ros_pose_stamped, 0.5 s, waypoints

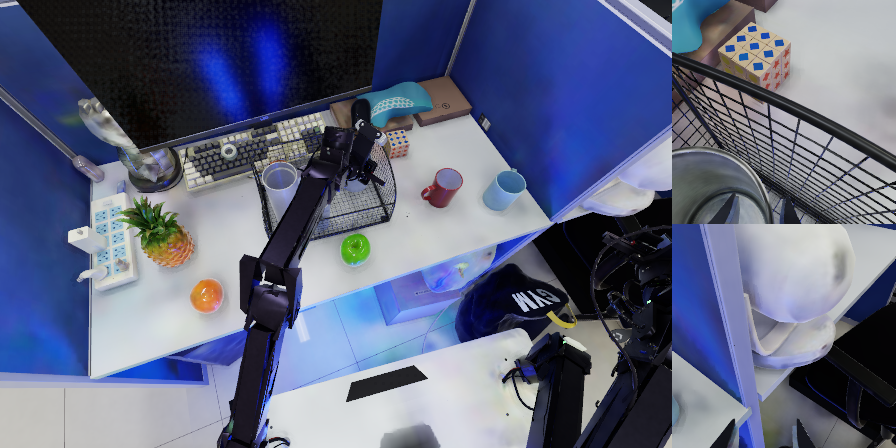R 160 -471 278, 65 -70 -31, -73 -68 1, 24. L 542 -88 120, 45 -67 -60, -82 -57 1, 19. Camera 67 120 773, 44 -11 -89, -24 -97 0
right_pose: {position: {x: 0.1596, y: -0.4715, z: 0.2781}, orientation: {x: 0.742, y: -0.322, z: 0.538, w: 0.237}}
right_gripper: {position: 0.0236}
left_pose: {position: {x: 0.5421, y: -0.0881, z: 0.1205}, orientation: {x: 0.791, y: -0.414, z: 0.396, w: 0.213}}
left_gripper: {position: 0.0189}

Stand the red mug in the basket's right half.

right_pose: {position: {x: 0.1596, y: -0.4715, z: 0.2781}, orientation: {x: 0.742, y: -0.322, z: 0.537, w: 0.237}}
right_gripper: {position: 0.0235}
left_pose: {position: {x: 0.5378, y: -0.0800, z: 0.1471}, orientation: {x: 0.792, y: -0.412, z: 0.396, w: 0.214}}
left_gripper: {position: 0.0186}
